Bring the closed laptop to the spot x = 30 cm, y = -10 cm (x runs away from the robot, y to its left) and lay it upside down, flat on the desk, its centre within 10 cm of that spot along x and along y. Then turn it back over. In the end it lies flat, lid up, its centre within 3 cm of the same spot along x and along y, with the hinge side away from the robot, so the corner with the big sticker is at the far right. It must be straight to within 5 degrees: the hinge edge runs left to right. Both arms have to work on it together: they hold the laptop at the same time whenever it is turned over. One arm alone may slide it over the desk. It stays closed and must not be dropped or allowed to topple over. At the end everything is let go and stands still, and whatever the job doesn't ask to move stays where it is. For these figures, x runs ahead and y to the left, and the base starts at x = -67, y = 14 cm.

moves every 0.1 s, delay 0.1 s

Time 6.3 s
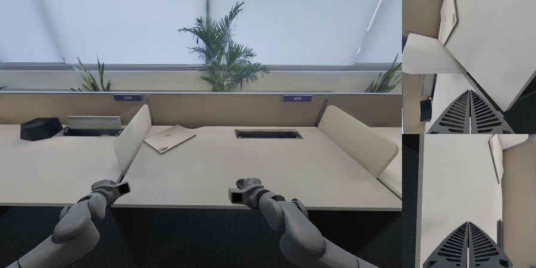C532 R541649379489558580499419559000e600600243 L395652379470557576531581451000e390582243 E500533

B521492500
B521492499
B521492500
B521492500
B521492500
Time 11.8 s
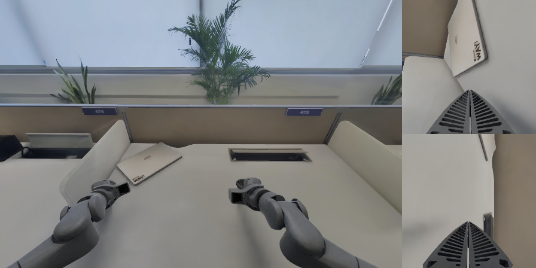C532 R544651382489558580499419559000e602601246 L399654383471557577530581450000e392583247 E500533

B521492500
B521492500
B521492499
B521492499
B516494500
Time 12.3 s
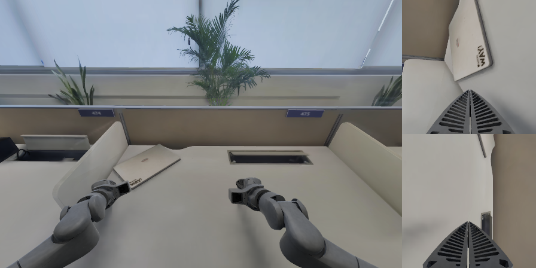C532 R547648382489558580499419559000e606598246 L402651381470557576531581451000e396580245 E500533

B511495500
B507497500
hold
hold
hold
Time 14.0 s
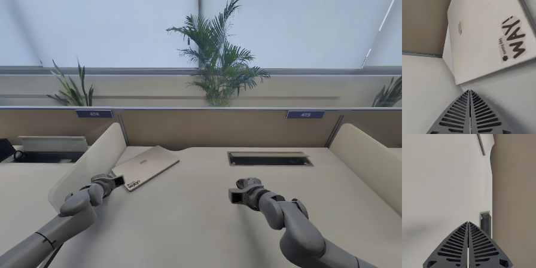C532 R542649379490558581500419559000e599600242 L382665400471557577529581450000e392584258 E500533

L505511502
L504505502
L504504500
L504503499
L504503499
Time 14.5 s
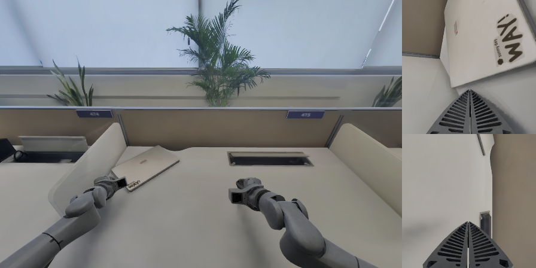C532 R542649379490558581500419559000e599600242 L382667401471557577529582451000e394585260 E500533

L504503499
L504503499
L504503499
L504503499
L507501502
L511500504
L514499506
L515498507
L515497507
L514496507
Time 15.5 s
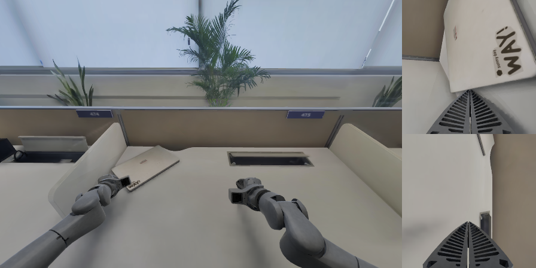C532 R542649379490558581500419559000e599600242 L385667402470557576530581450000e395586261 E500533

L518496506
L522496504
L524496500
L524497497
L523498495
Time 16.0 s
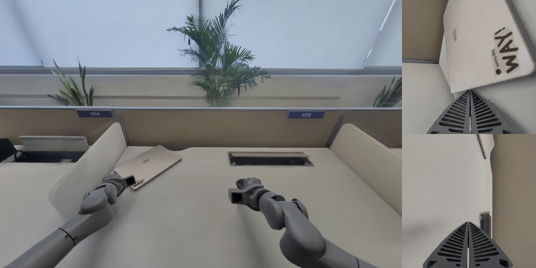C532 R542649379490558581500419559000e599600242 L392667401471558576530581450000e397588262 E500533

L522498494501500499500
L522498494
L522498495
L522498495
L522499496
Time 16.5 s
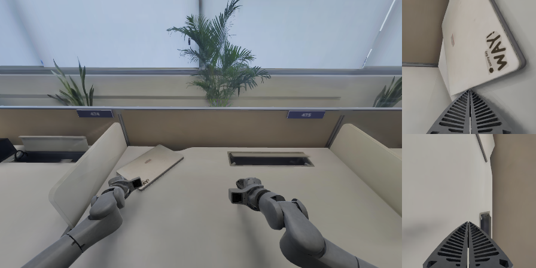C532 R542649379490558581500419559000e599600242 L400666398470557576530582451000e399590261 E500533

L523499496500500500500
L524499496
L524498497
L523497498501500498500
L523497498
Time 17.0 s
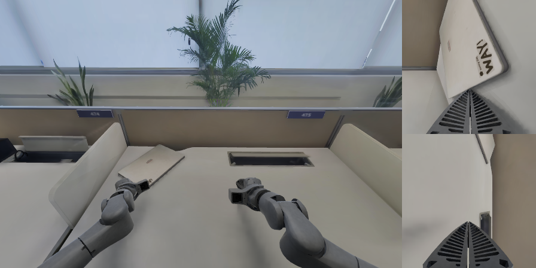C532 R542649379490558581500419559000e599600242 L408667394469558575531581451000e402593261 E500533

L524497499
L524497499
L523497499
L517496497
L512495494
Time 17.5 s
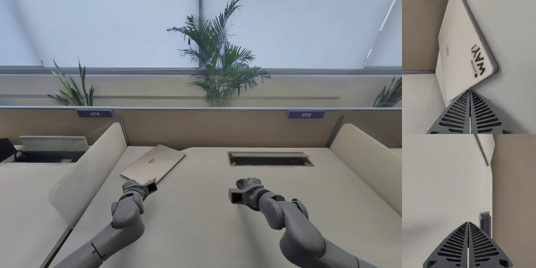C532 R542649379490558581500419559000e599600242 L416667392469558575532581451000e404594261 E500533

L492490495500502501500e493498489
L474488497500503502500e482490485
L458489515499506503500
L453493531498509503500
L446489540499510504500
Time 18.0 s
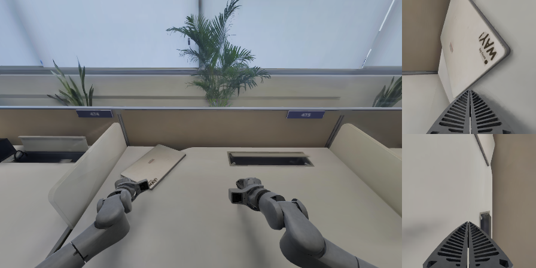C532 R542649379490558581500419559000e599600242 L404663397474558577525581447000e398589260 E500533

L447489540499510504500
L453490535499509504500
L460489532500507503500
L474491522500505502500
L486495513500503501500
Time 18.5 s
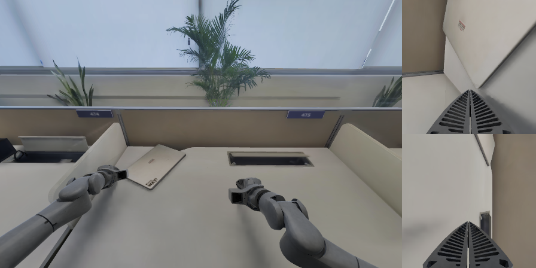C532 R542649379490558581500419559000e599600242 L383660413482559579513581443000e390578266 E500533

L495498506
L499498503
L501499502
hold
hold
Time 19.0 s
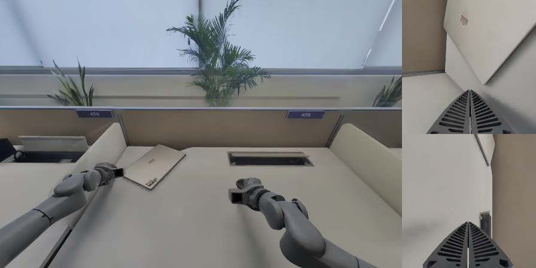C532 R542649379490558581500419559000e599600242 L382660414483559579512581442000e390577268 E500533

L501499501
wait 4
L499504501
L499509501500501500500
L502515502
L503518502500502500500
R498500502 L509511501
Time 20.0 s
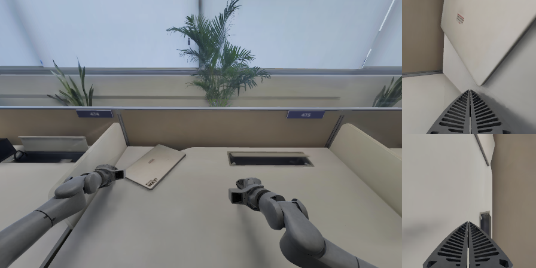C532 R541649379490558581500419559000e597601243 L383666414485559579511581442000e391577269 E500533

R495499504 L512503500500502500500
R488501506501501500500 L515500498500503500500
R484502508 L515502494500505500500
R481503509 L517502493500506500500
R482501510500501501500 L519502494500506499500
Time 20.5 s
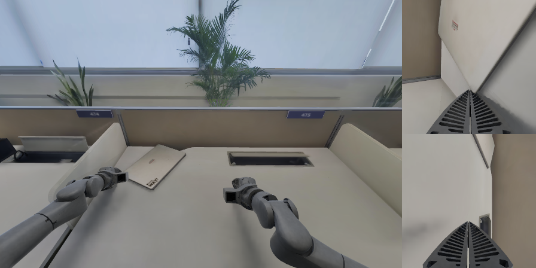C532 R535650382490558581500419558000e593603246 L387666413488558580508581442000e391578268 E500533

R482502509 L520501494500505499500
R482502508499501501500 L521501494499506499500
R482502508 L521501495499506499500
R500500500 L500500500500500500500 B500500500
R500500500 L500500500500500500500
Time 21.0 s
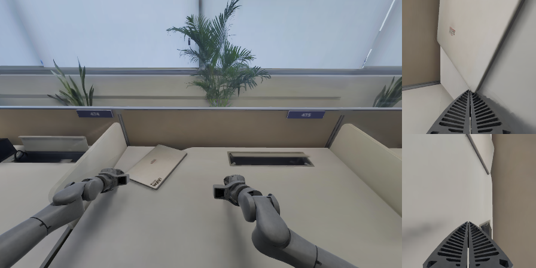C532 R528652385491559580502419559000e586605250 L390666411492559581506581442000e390577267 E500533

L497500502
R497499501 L499499502
R500499501 L497499501
hold
hold
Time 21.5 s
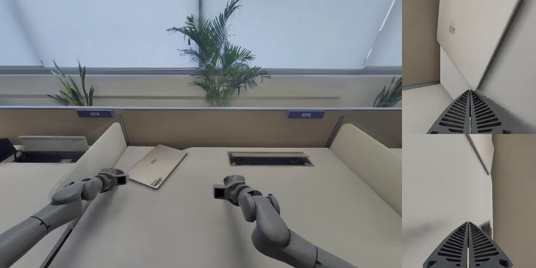C532 R528652385491558581502419559000e586605251 L389666412492559581506581442000e390577267 E500533

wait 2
R498501501 L502499501
R495501503 L505499502
R491500505 L509499500500501500500
R488501506 L511500497500502500500
R487501506 L511502496499503500500
R487501506500501501500 L513502496499504499500
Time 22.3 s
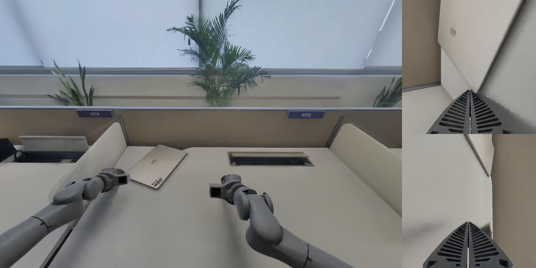C532 R524652387491558581502419559000e582606253 L391665412492558581505581442000e390577266 E500533

R487501506 L515502496499504499500
R486501505 L517502495500504499500
R487501506 L517501496500505499500
R487501506 L517501496500505499500
R487501506500501501500 L518501496499505499500
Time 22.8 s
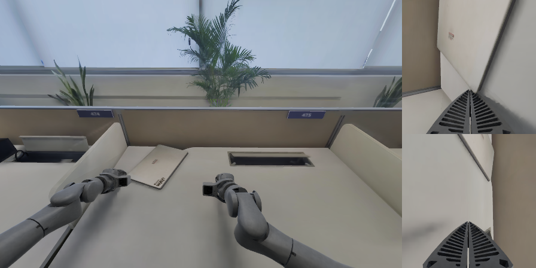C532 R517654390491559581503419559000e576607256 L395665410496558581502581442000e389576265 E500533

R487501506 L518501496499505499500
R487500506 L517501497500505499500
R487499507 L517501497500504499500
R487499507500501501500 L518501496500504499500
R487499507 L518501496500505499500
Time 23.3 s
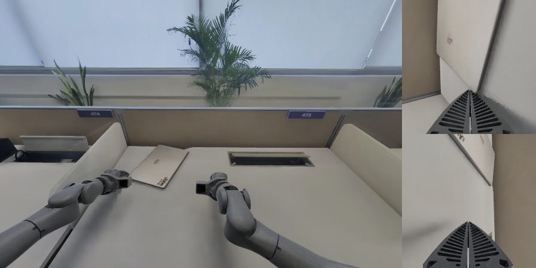C532 R511655392491559580504420560000e570608259 L398665409500559581500581441000e388575264 E500533

R500500500 L500500500500500500500 B500500500
R500500500 L500500500500500500500
L497500502
R498499502 L498501501
R500498502 L498500501
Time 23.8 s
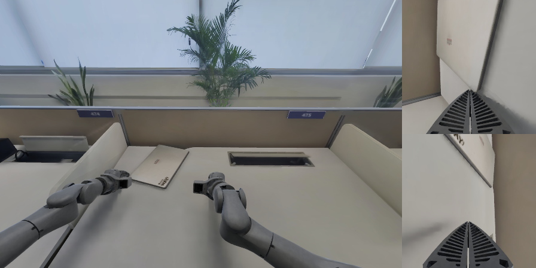C532 R510656392491560580505420560000e568608260 L398665409501559581499581441000e388575264 E500533

R500498502
R500498501
R500498501
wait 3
R498500501 L500502497500498500500
R497500502 L501503494500497500500
R492501504 L505503495500499499500
R487501505 L506500497
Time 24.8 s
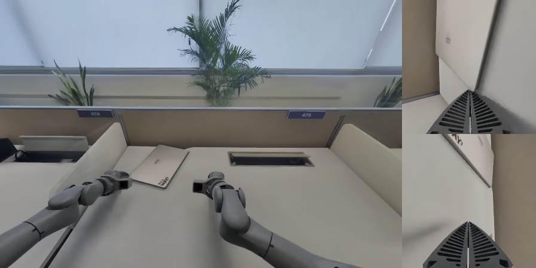C532 R509655394492559580505420559000e567608260 L399667408500559581500581441000e388576264 E500533

R486502504499500500500 L506498498500501500500
R487501504 L508499498500502500500
R486502504499501501500 L510499498500503500500
R487503503 L510499497500503500500
R487502503 L511499497500503499500
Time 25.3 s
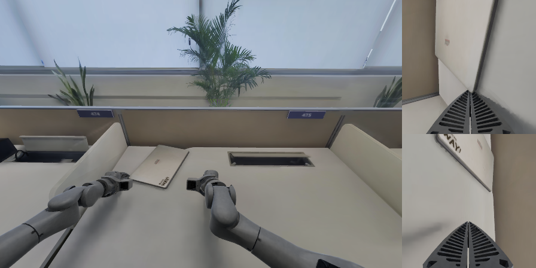C532 R503656396492560580506420560000e561607263 L400667407501559581499581441000e388575263 E500533

R486502504 L511499497500503499500
R487502504 L511499498500503499500
R487502503 L511499498500503500500
R486503503500501501500 L511499498500503500500
R487502503 L511499497500503499500
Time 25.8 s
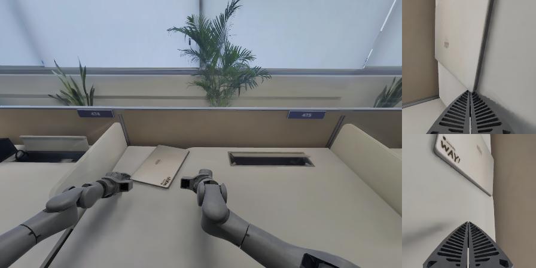C532 R496657398492559580507420560000e555606265 L402666406503559581498581441000e387575262 E500533

R487502503 L512499497500503499500
R487502504 L513500497500503499500
R487502503 L512500497
R487502503 L512499497
R487502503500500501500 L512499497
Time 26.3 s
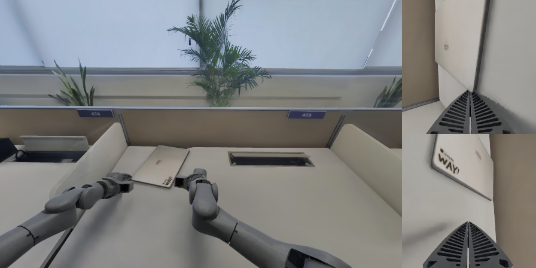C532 R491658400492559580508420560000e548605267 L404666404505559581496581441000e387575261 E500533

R486502503 L510499498500502500500
R490501502 L508499498
R492500503 L508499498
R492501503 L508500498
R491501503499501500500 L507500498
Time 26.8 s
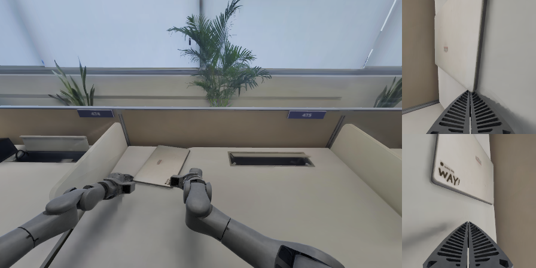C532 R486658402492559580508420560000e544603268 L406666404506559580496581441000e387575261 E500533

R491501503 L508499498
R493500503 L508499498
R497500502 L507500499
R497500502 L506499499
R497501502 L506499499
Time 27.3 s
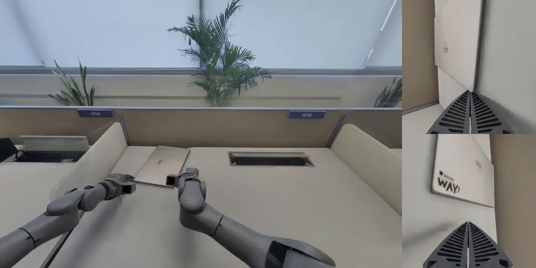C532 R483659403492560580509421560000e540601269 L407666403506559580496581441000e386575260 E500533

R496501502 L507499499
R496500502 L506499499
R496500502 L506499499
R496500502 L507499499
R496500501 L506499499
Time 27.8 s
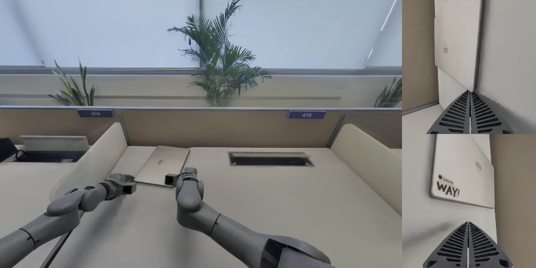C532 R482659403493560580509421560000e538600270 L408666403506559580496581441000e386575260 E500533

R496500501500500501500 L506499499
R497501501 L506500499
R497501501 L506500499
R497502500 L506499499
R498501501 L506499499
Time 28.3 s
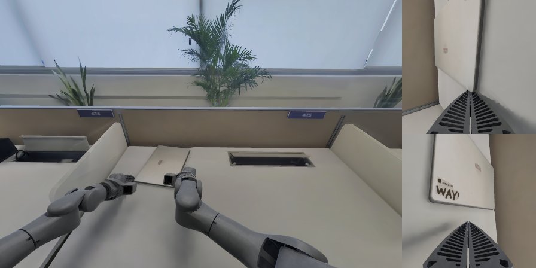C532 R480659404492560580510421560000e536600270 L408666403506559580496581441000e386575260 E500533

R498500501 L506500500
R497500501 L505499500
R497500501 L506500499
R497501501 L506500499
R497501502 L506499499
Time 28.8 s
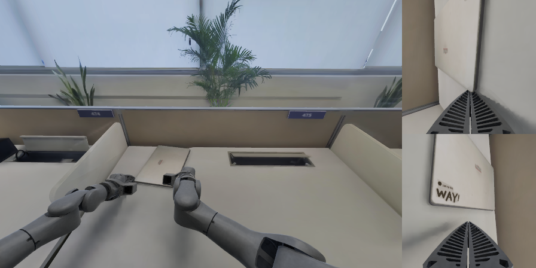C532 R479659404492560580510421560000e535599270 L409666402506559580496581441000e386575260 E500533

R497500501 L506499499
R497500501 L506499500
L505499500
L505499500
L505500500
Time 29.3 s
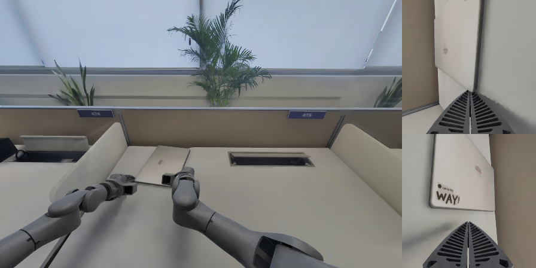C532 R479659404492560580510421560000e534599271 L409666402506559580496581441000e386575260 E500533

L505500500
L505499499
L505500499
L505499500
L505499500
L499495503
L493491506501500500500
R497503499500501501500 L489485521496504499500
R494505498 L486482533490507499500
R491509496499502500500 L490482539487509500500
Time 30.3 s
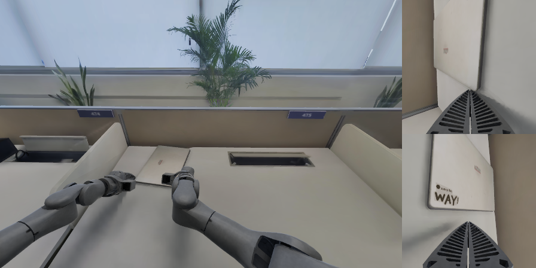C532 R478660405493559580511421560000e532598271 L406665407511566574493575434000e388572267 E500533

R490511496 L498486538485511501500
R490513498 L507494527491507500500
R492516501 L510497519498502500500
R495513501500501500500 L508508503
R497508500 L504505500
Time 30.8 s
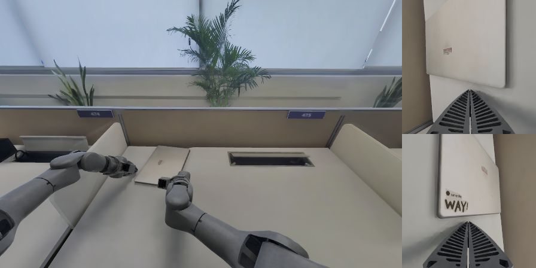C532 R474667404495560580512421560000e526594271 L409665417518576562486565425000e393566284 E500533

R497503500e502499504 L500502500
R499502499e505501504 L499502499
R502501500
R502502499
R501502499
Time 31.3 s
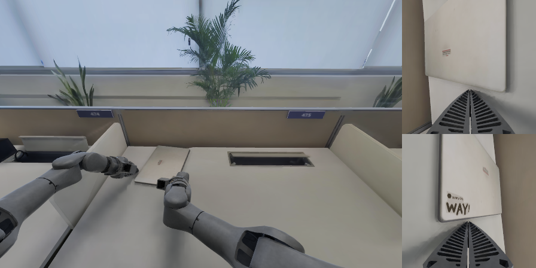C532 R473667405494560580513421560000e525593272 L409666417518576562486565425000e393567285 E500533

R501502499
R501502499
R501501498
R501501498
R501501499
hold
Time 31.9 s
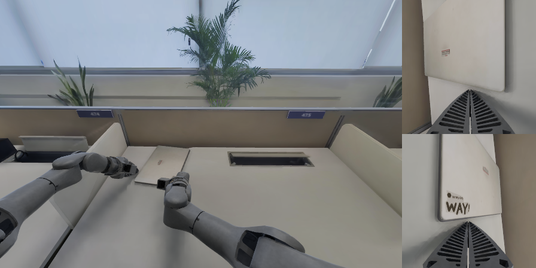C532 R474667405494560580512421560000e525593272 L409666416517576562486564425000e393567285 E500533

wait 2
R497499500 L502500500
R494496501 L505500499
R490495501501499500500 L508500498
R488493501501498501500 L509500498500501499500
R488492501501498502500e504500504 L509500498
R487492501501498502500 L510500498500502499500
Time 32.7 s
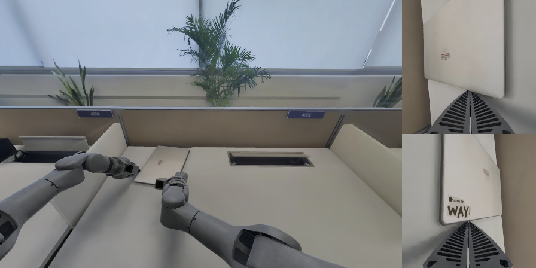C532 R472667404495560580512421561000e524592272 L411666416517576562486564425000e393568284 E500533

R489492502502498501500 L509500498
R489492502502498501500 L509500498
R489493502502498501500 L509500499
R489493502501498502500 L509500499
R489493502501498502500 L509500499
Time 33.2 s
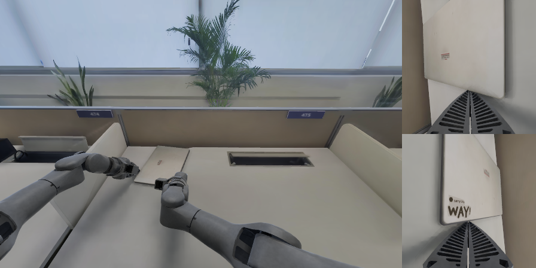C532 R471667404495560580512421561000e524592273 L411666416517576562486564425000e393568284 E500533

R489492503502498502500 L509500499
R489492503502498501500 L509500499
R489492502 L509500499
R489493502501498501500 L509500499
R489493502501498502500 L509500499
